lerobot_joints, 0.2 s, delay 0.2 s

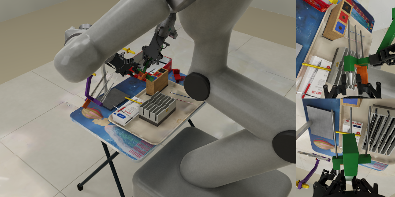R joints 81 30 -123 -119 -127 -44 9, 279 8 222, 22 36 -91, -94 -18 -30, 10. L joints -42 42 71 -86 -50 52 -45, 305 66 200, -25 -63 -73, -71 -40 58, 19. Camera -432 811 860, 53 -60 -61, -75 -66 0
{"right_j1.pos": 80.6, "right_j2.pos": 30.5, "right_j3.pos": -122.8, "right_j4.pos": -118.7, "right_j5.pos": -127.3, "right_j6.pos": -44.0, "right_j7.pos": 8.9, "right_grip.pos": 14, "left_j1.pos": -41.6, "left_j2.pos": 42.0, "left_j3.pos": 71.2, "left_j4.pos": -86.4, "left_j5.pos": -49.7, "left_j6.pos": 52.1, "left_j7.pos": -44.7, "left_grip.pos": 27}

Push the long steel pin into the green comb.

{"right_j1.pos": 80.6, "right_j2.pos": 30.5, "right_j3.pos": -122.8, "right_j4.pos": -118.6, "right_j5.pos": -127.2, "right_j6.pos": -44.1, "right_j7.pos": 8.9, "right_grip.pos": 0, "left_j1.pos": -42.9, "left_j2.pos": 41.3, "left_j3.pos": 72.7, "left_j4.pos": -84.4, "left_j5.pos": -47.7, "left_j6.pos": 49.8, "left_j7.pos": -48.3, "left_grip.pos": 11}
